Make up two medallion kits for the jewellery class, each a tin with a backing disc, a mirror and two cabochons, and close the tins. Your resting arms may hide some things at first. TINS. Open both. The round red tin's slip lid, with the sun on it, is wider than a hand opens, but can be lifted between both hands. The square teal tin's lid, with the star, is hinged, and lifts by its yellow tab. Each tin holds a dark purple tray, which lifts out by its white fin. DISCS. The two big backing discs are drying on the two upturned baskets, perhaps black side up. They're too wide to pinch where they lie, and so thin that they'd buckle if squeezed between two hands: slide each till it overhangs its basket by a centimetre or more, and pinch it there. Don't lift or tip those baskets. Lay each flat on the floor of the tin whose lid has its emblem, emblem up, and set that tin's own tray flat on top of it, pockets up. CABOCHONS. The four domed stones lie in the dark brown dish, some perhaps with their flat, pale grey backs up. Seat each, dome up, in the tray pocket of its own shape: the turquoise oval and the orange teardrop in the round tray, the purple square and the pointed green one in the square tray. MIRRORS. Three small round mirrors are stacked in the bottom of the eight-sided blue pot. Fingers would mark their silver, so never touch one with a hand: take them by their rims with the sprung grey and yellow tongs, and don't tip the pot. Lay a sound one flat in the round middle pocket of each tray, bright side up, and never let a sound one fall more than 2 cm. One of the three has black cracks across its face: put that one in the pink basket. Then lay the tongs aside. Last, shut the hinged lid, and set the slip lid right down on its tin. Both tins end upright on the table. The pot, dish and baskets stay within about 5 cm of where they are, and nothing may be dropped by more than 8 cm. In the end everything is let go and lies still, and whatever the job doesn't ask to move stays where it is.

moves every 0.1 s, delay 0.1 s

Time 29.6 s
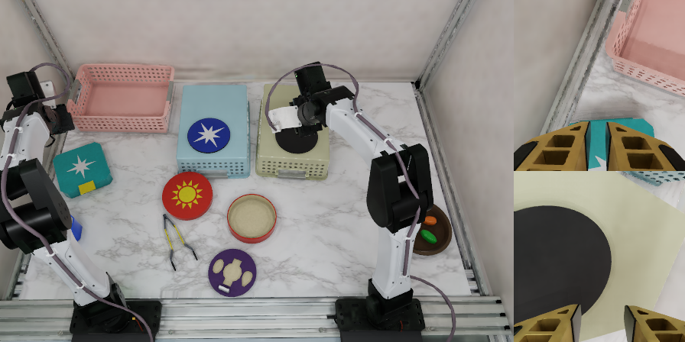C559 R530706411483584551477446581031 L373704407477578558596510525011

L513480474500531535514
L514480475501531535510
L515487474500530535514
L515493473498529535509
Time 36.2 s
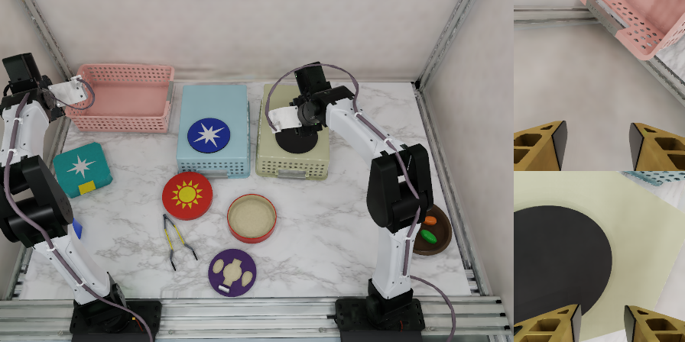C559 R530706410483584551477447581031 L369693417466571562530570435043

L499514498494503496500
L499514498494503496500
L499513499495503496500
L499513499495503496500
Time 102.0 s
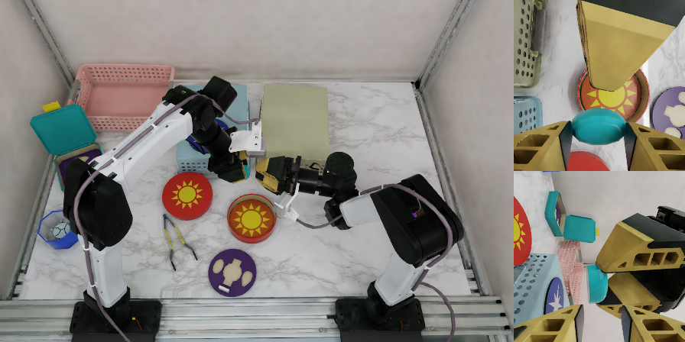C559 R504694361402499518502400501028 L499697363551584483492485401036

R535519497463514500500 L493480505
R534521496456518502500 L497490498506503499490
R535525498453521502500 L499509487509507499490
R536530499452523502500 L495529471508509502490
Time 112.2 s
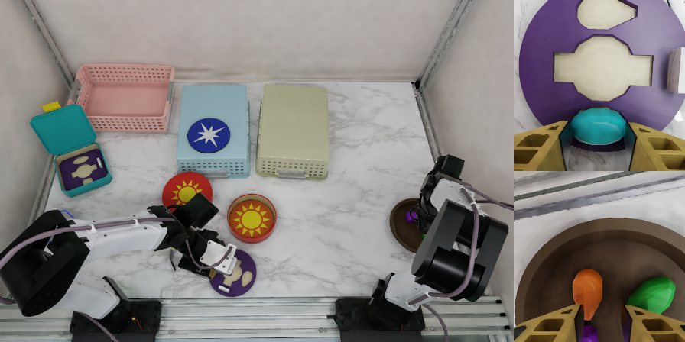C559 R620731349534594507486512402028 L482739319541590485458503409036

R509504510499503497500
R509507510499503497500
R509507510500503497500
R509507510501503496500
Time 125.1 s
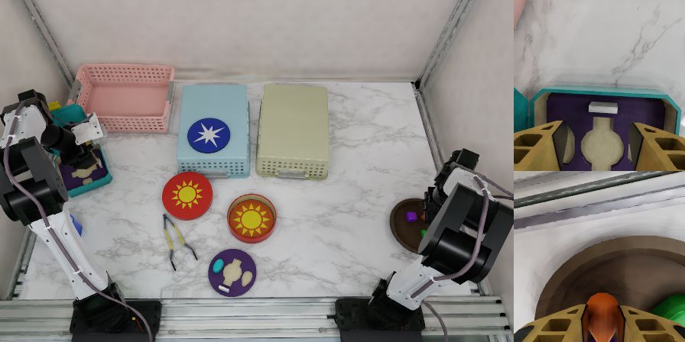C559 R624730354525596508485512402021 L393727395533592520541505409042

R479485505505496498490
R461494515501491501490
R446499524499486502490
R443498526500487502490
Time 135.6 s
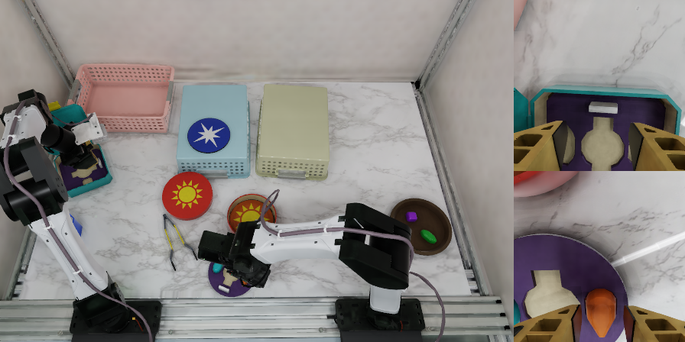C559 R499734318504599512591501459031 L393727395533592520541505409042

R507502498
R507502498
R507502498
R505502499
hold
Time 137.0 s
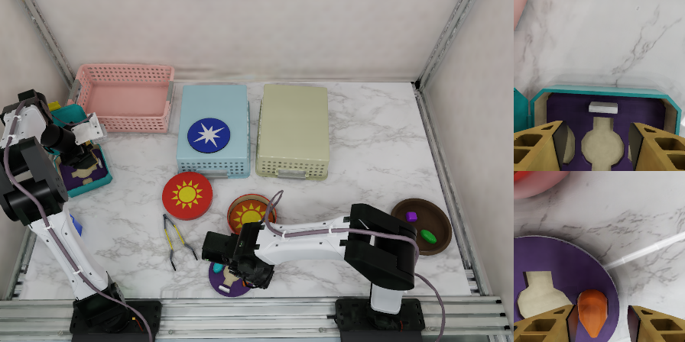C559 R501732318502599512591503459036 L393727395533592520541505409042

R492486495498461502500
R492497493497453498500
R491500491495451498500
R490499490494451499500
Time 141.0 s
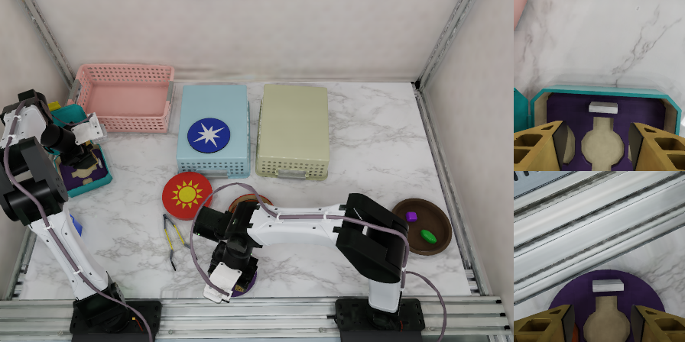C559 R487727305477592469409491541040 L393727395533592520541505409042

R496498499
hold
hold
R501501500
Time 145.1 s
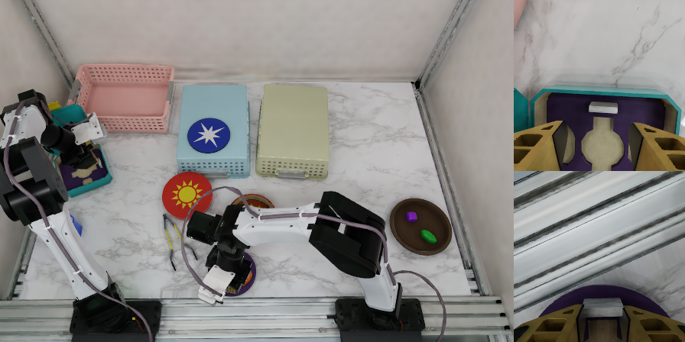C559 R485734304482592465409497540026 L393727395533592520541505409042

R507464501502505503490
R508461504501511499490
R507469514500524494490
R502474525501536493490
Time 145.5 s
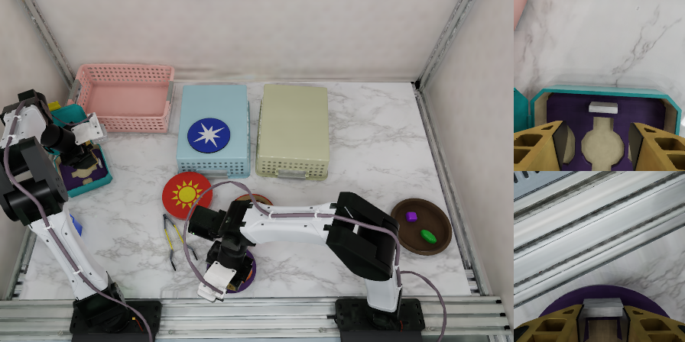C559 R485727305478592467411495544026 L393727395533592520541505409042

R502480533502542493490
R503483535502543493490
R503483536503543495490
R502482536503543496490
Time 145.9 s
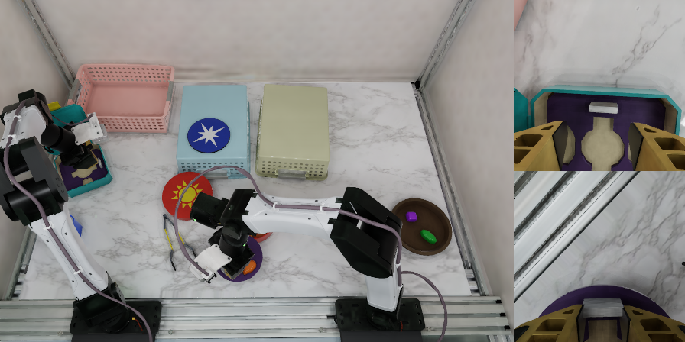C559 R484725314477594477433501574026 L393727395533592520541505409042

R503482536503543497490
R501481538504543499490
R501481539504544500490
R501481540505544501490
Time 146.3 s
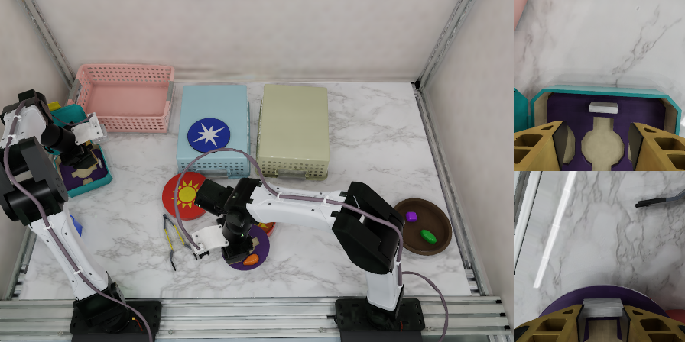C559 R485725325477597488467504594026 L393727395533592520541505409042

R501480540505544502490
R502480540505544503490
R502480541505545504490
R503480542506545505490
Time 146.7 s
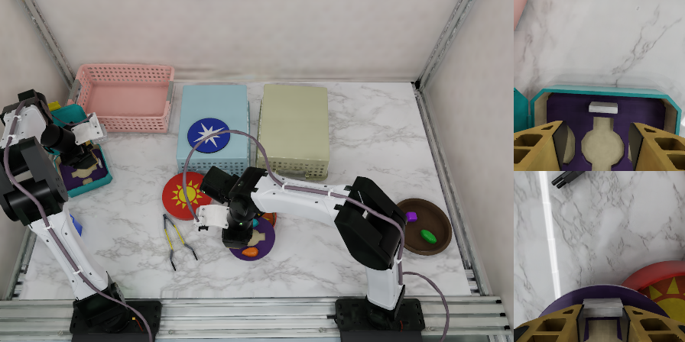C559 R487724335479598498508504600026 L393727395533592520541505409042

R503479543507545506490
R503479543507545507490
R503478543508544508490
R504477544508544509490
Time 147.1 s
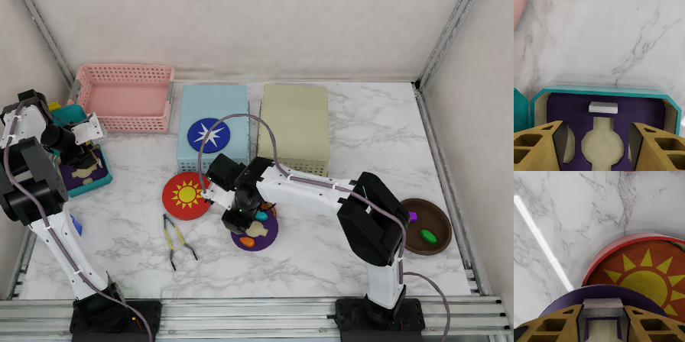C559 R490723347481598509548501588026 L393727395533592520541505409042

R504482541509536509490
R503485538509530508490
R500490526508518506490
R498493517507509505490
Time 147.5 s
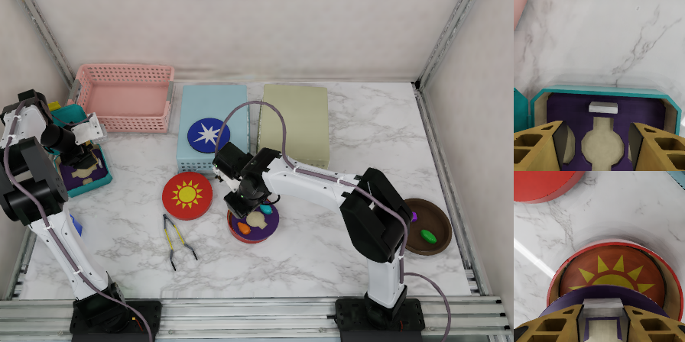C559 R493721357483597518574500567026 L393727395533592520541505409042

R496493511506504504490
R497494509506503503490
R498494508505503503490
R498495507505502503490
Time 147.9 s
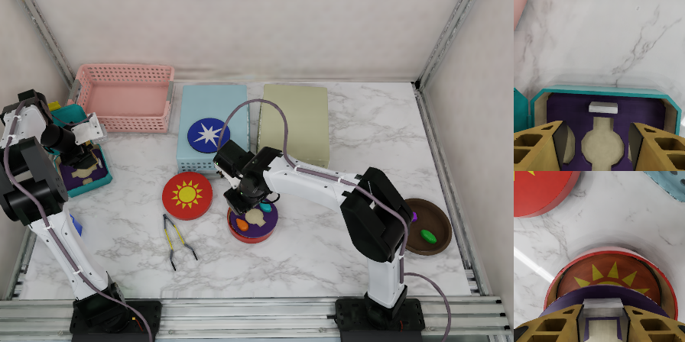C559 R492721358482596521577500564026 L393727395533592520541505409042

R499495507505502502490
R499495507505502502490
R500495505504502502490
R500495503503501502490
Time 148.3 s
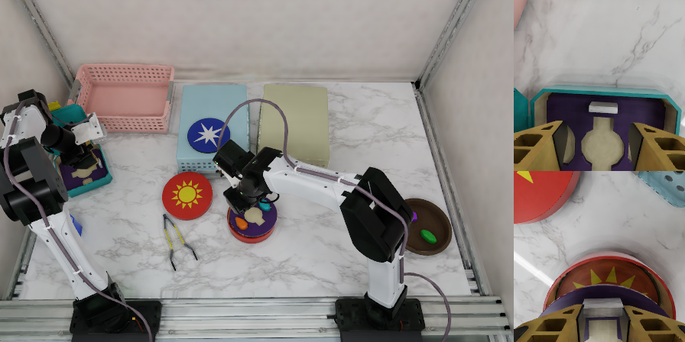C559 R492721359482596523577500563026 L393727395533592520541505409042

R500494502
R499492502
R499492501
R500495501
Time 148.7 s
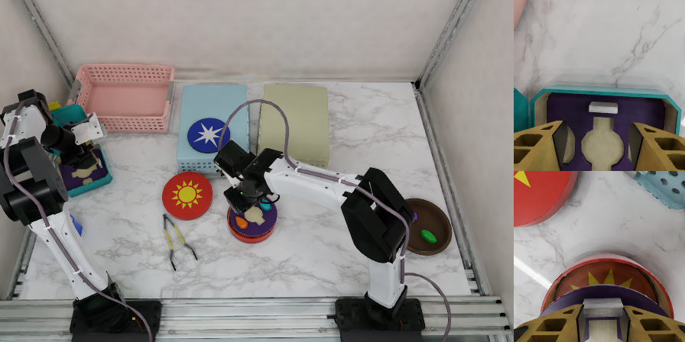C559 R492721360481595525578499563026 L393727395533592520541505409042

hold
hold
R501502499
R501502499
R501502499
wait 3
R501512501498500498490
R502523503497499496490
R502527502497499495490
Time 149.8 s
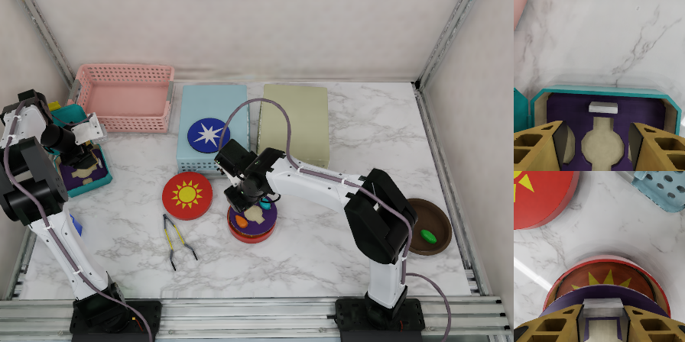C559 R492720360480595525578499563026 L393727395533592520541505409042

R501530501496499495490
R501526499496498495490
R500519499497498496490
R498515502498499497490
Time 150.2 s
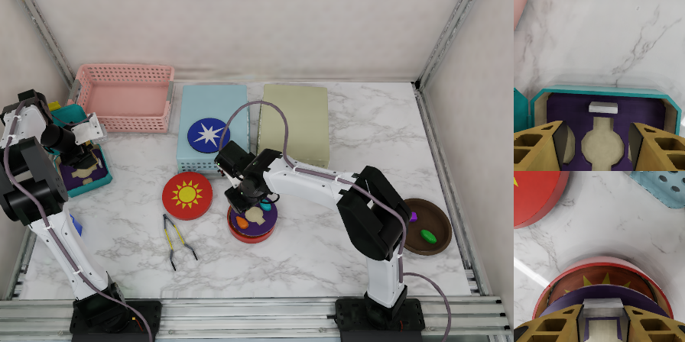C559 R492724361482595524578499562026 L393727395533592520541505409042

R495514505
R493513507499499498490
R491510510
R490506510
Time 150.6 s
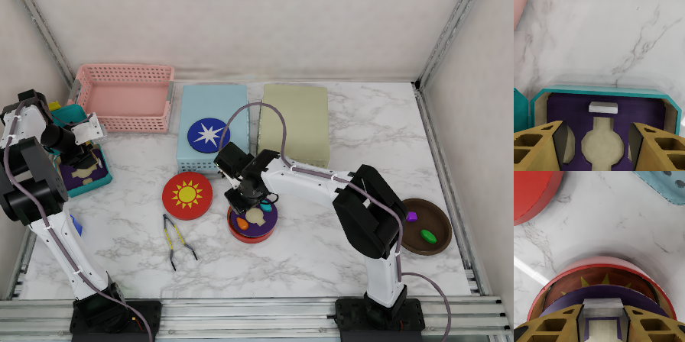C559 R493726361484596523579498562026 L393727395533592520541505409042

R490504510
R492509507
R494513506
R494517505498499497490
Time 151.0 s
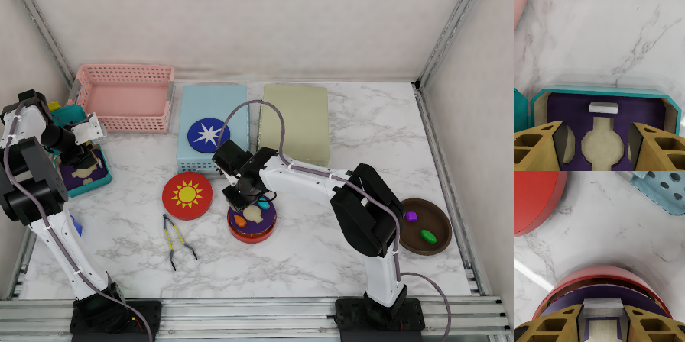C559 R491725363483596524579499562026 L393727395533592520541505409042

R495519505498499497490
R494516504498499497490
R495512504
R494508504
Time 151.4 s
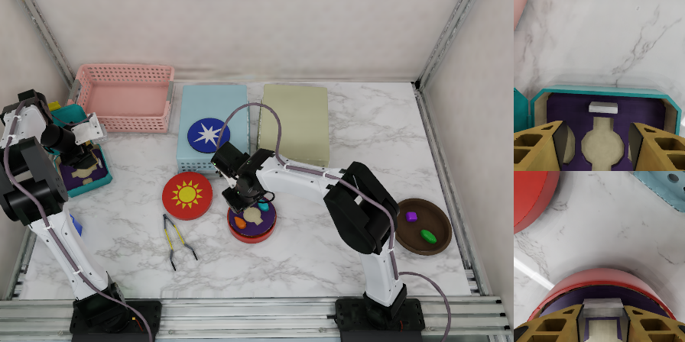C559 R491729363485596522579498562026 L393727395533592520541505409042

R495507504
R495507504
R495507504
R496506503
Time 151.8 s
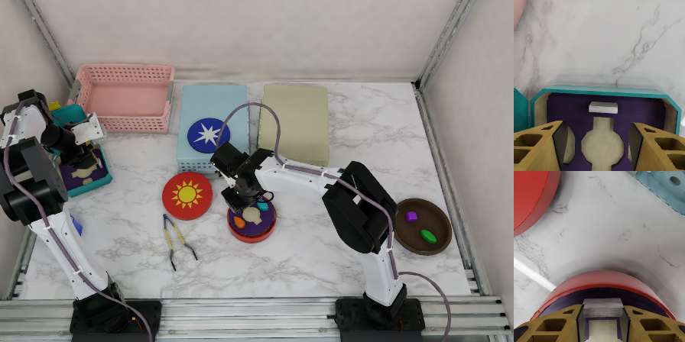C559 R491729364485596522579498562026 L393727395533592520541505409042

R498504501
hold
hold
hold
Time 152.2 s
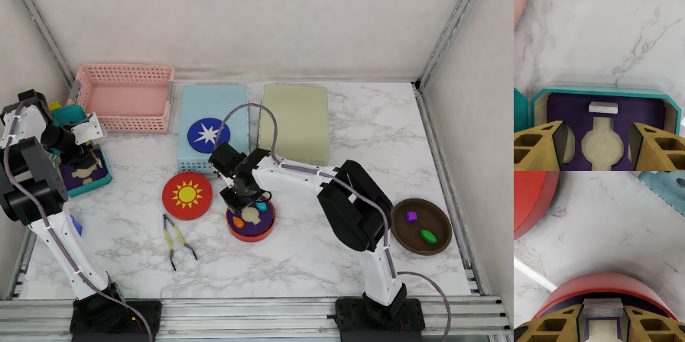C559 R490731364486597521579498562026 L393727395533592520541505409042

L500509500498501500500
L500517499497503499500
L500526499495502498500
L500532500493502497500
L499527501494501498500
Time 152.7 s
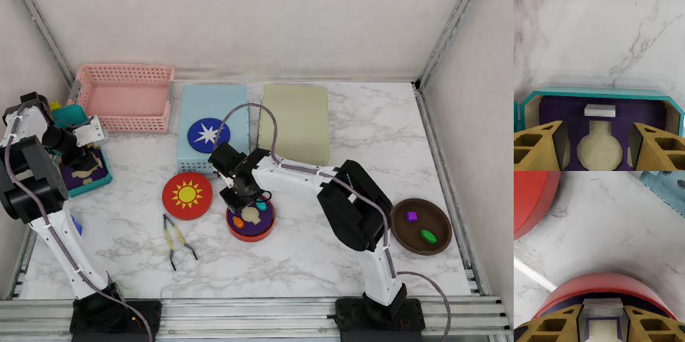C559 R490731364486597521578498562026 L394731394534592517540502408042

L499520501496501499500
L500511500
L499507501
L499506501
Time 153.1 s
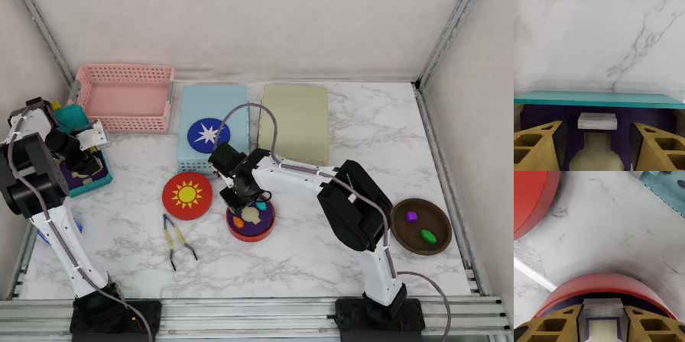C559 R490731364486597521578498562026 L394736395536592513540498408042

L500506501
L500506500
L500506500
L500506500
L500504499
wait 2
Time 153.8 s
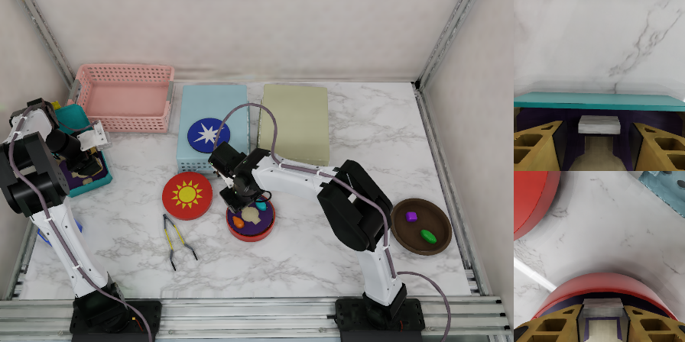C559 R490731364486597521578498562026 L394738395536592512539497408042

hold
R495498505509499508490 L499500499500500500460
R489496509518499516490 L499500499500500500460
R496501503514499513490 L500500499500500500476
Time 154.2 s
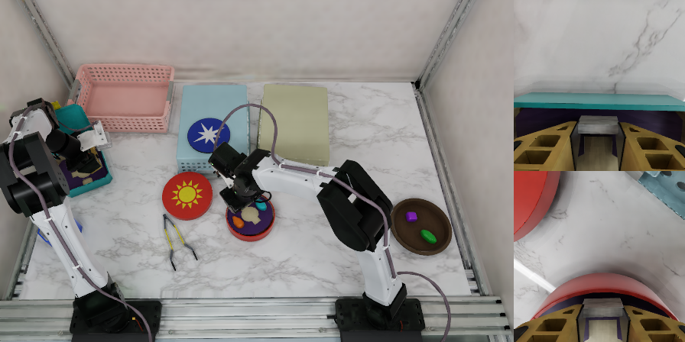C559 R490732364484596524578498562026 L394738395536592512539497408025

R502499497508499507490 L500500500500500500475
R501500497503499503490 L500496500501500501475
R502502496 L500492500
R502502496502499501514 L500483500503500502490
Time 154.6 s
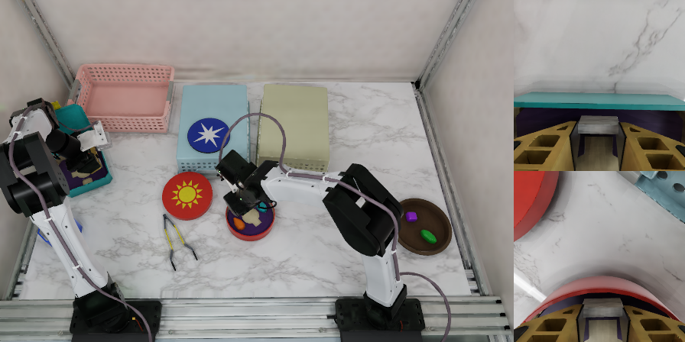C559 R490733364479593530578498562026 L393738395536592512539497408025

R503502496502499501514 L500475500505500502490
R503497496502499502513 L500467500507500503490
R502491496503500503500 L500458499509500504490
R502479496504500505500 L500453499510500505490
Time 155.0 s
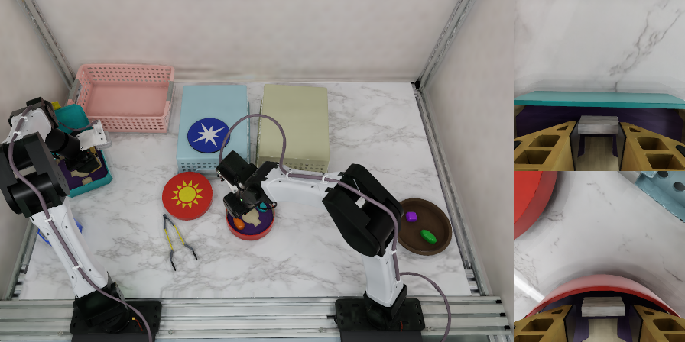C559 R490733364479593530578498562038 L393736395535592514539499408025

R501467496506500508500 L500454499510500505490
R500458497508500510500 L515462492507500504490
R500456497508500510500 L531469483503501503490
R525469494506503507500 L548477474
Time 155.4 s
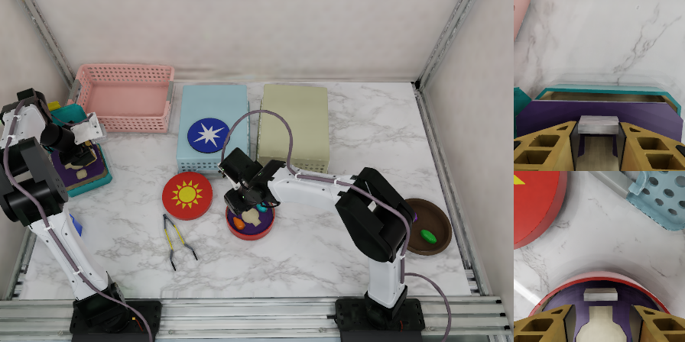C559 R491725365474590535578498562038 L394726394532593519538506408025

R549483491503507503500 L560480475502500502490
R569493487501509500500 L563484475502499502490
R575493492501511500500 L560485478503497502490
R574494491501511500500 L557487478504496502490
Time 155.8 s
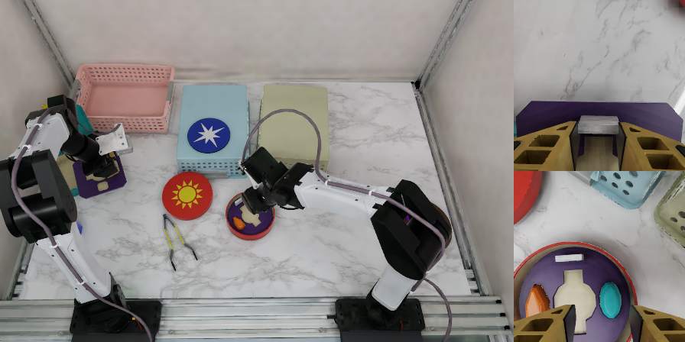C559 R505720363475588540583498556038 L414724382533594513533501406025

R573495489501510499500 L558488477504495501490
R573498486500508498500 L558488478505495501490
R573500483499507497500 L559488479506495500490
R572502481499505497500 L559489479506495500490
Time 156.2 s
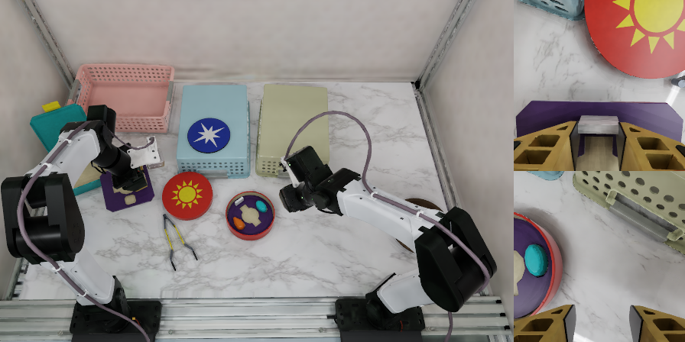C559 R529716363482587546590496544038 L435723371532594509530499405025

R569503480499503498500 L559489479506494499490
R566504479498502499496 L559490480506494498490
R562505479498501500500 L559490480506494498490
R558505480498501501500 L559491480506494497490
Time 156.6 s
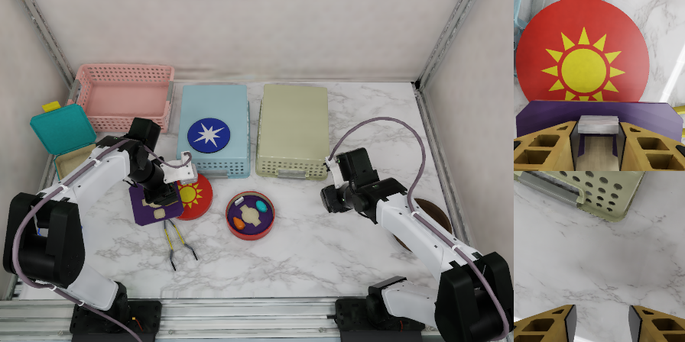C559 R555714362492586550595491531036 L455722361531595507526499403025

R556505481499500502500 L561491480506494496490
R556505482500501502500 L561490480507494495490
R555504484501501502500 L562490480507494494490
R555504486502503502500 L563489480507494493490
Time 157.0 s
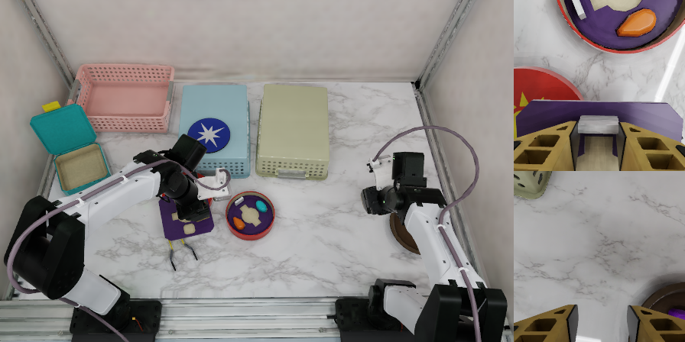C559 R580713360501586551598488518035 L476722350530595506522499402025

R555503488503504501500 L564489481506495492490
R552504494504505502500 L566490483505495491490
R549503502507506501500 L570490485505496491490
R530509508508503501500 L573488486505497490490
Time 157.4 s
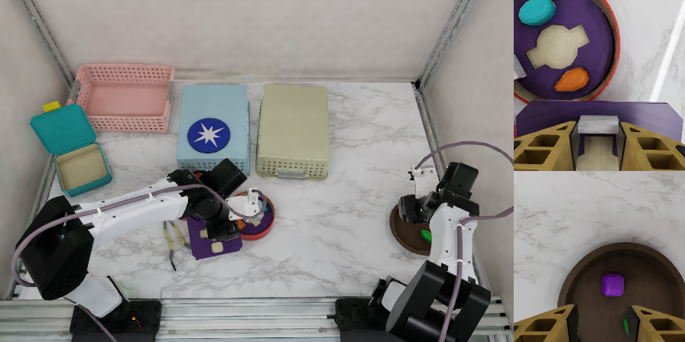C559 R603716354510587548599487503035 L494723338531595505517499402025

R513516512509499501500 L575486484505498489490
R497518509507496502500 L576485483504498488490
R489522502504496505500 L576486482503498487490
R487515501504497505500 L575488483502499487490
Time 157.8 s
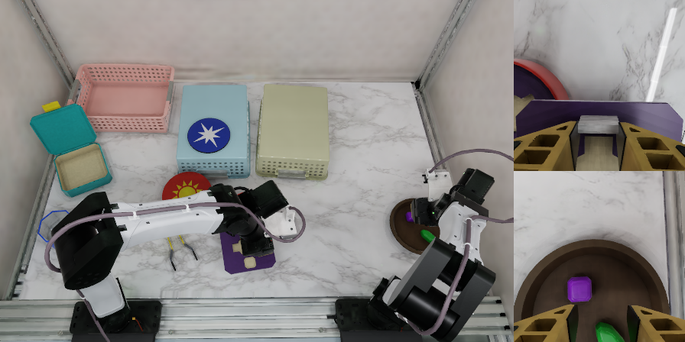C559 R611720355513586549599486499035 L515723329535594503512498401025

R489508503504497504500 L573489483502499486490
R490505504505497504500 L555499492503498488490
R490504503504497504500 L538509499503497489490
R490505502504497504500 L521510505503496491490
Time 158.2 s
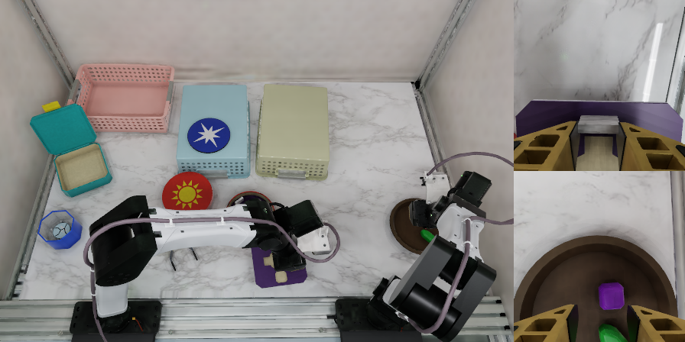C559 R610722355513586549599486499035 L532725321539592500507497400025

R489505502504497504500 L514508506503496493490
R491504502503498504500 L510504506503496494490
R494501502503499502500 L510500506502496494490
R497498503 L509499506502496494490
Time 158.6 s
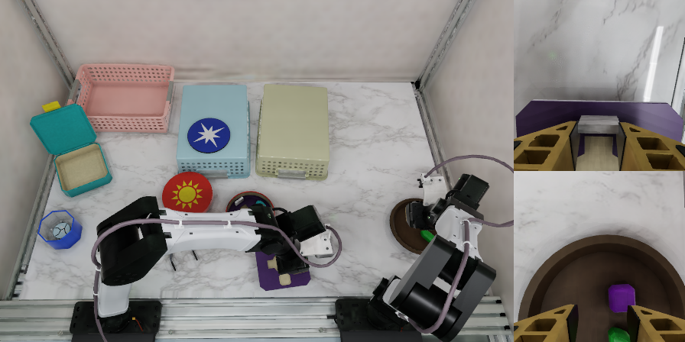C559 R608723355509586551599489501035 L533728321540592501508498400025

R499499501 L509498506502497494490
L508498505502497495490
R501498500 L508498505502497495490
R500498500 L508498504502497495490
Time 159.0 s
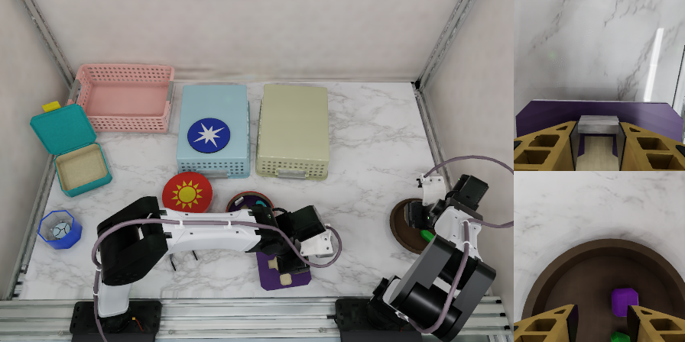C559 R608724355508585552599490501035 L534728322541591502509498400025

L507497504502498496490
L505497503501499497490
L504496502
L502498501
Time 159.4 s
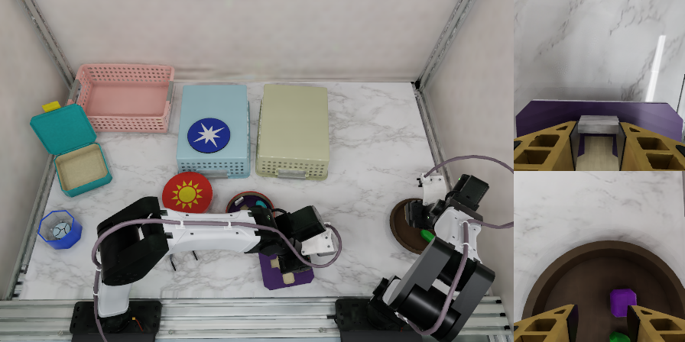C559 R608723355509584553599489501035 L535728323544590504511499401025

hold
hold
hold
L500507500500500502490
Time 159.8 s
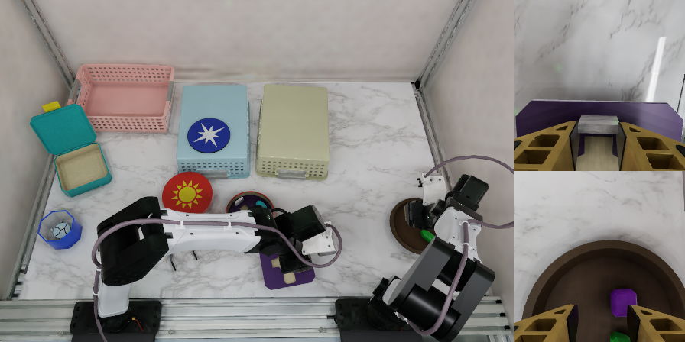C559 R608723355509585553599489501035 L536728323544590504511499401026

L500516500499500504490
L501524500498500505490
L501528500498500506490
L503521501499500505490
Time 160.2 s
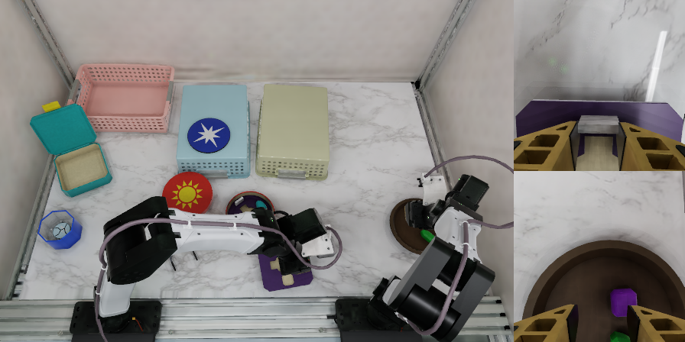C559 R608723355509585553599490500035 L535734322540592503511498401026

L505514501
L507504502
L507499502
L506499502500500500517
